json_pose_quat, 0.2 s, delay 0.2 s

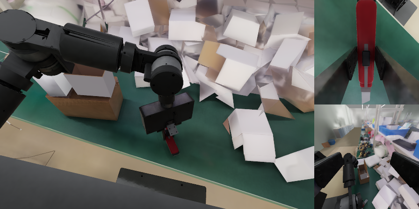R 454 62 581, 16 95 -27, 99 -17 0, 86. L 361 15 48, -17 -11 -98, -55 84 0, 28. Base. Head 12 58. Camera 150 17 562, 54 10 -84, 20 -98 1
{"right": {"position": [0.454, 0.062, 0.581], "rotation": [0.391, -0.609, -0.513, -0.461], "gripper": 0.086}, "left": {"position": [0.361, 0.015, 0.048], "rotation": [0.099, 0.284, -0.953, 0.029], "gripper": 0.028}, "base": [0.000, 0.000, 0.000], "head": [0.209, 1.013]}

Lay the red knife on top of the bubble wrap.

{"right": {"position": [0.454, 0.061, 0.582], "rotation": [0.390, -0.609, -0.513, -0.461]}, "left": {"position": [0.361, 0.015, 0.060], "gripper": 0.018}, "head": [0.206, 1.012]}
